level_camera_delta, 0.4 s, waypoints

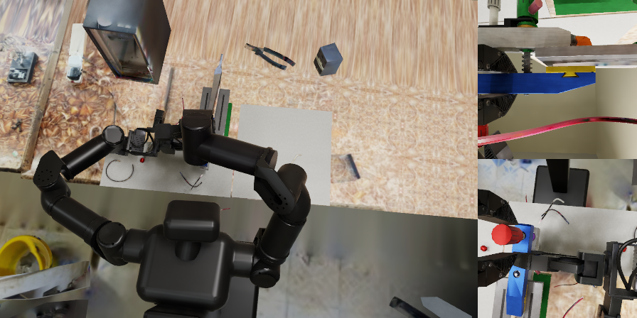R -126 1219 381, -4 100 1, 1 -1 100, 41. L -120 1299 419, 100 2 -9, 1 -100 -1, 26. Camera 1445, 0 96 28, 100 0 0

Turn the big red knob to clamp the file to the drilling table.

R505501493503397498501 L500500500500500500474
